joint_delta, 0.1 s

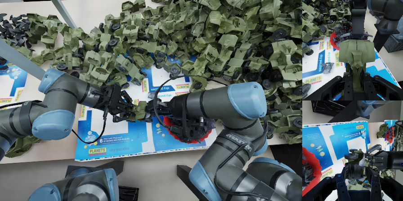R joints -41 -77 -140 -17 111 241, 319 4 205, 7 66 -75, 6 75 66, 54. L joints -73 -76 -138 -75 50 118, 328 82 142, -6 -71 -70, -100 9 0, 19. Camera 188 2 683, 34 2 -94, 7 -100 0

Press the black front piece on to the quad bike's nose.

R508482497522496507460 L500500500500500500482
